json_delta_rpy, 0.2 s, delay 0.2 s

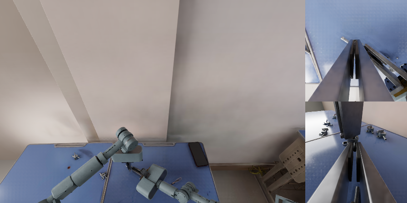R 435 110 36, 54 76 -38, 81 -58 -1, 4. L 446 138 63, 0 1 -100, 2 -100 -1, 2. Base. Camera 72 1 872, 75 1 -66, 0 -100 -1

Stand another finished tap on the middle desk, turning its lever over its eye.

{"right": {"rotation": {"roll": -0.1, "pitch": -0.2, "yaw": 0.1}, "grip": 0.24}, "left": {"position": {"x": 6.3, "y": 7.1, "z": 0.8}, "rotation": {"roll": -0.1, "pitch": 0.0, "yaw": -0.3}, "grip": 0.00}}
